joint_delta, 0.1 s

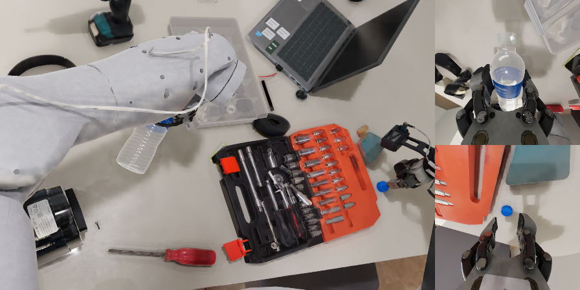R joints -47 -6 45 -76 -16 -41 72, 336 -596 53, 2 0 -100, 55 -83 1, 43. L joints -5 -85 14 -66 -6 32 -67, 484 -1 68, 16 3 -99, -48 -87 -11, 60. Camera 148 204 797, 32 -38 -87, -11 -92 37

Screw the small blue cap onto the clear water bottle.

R496491496509488499492501 L500500500500500500500459
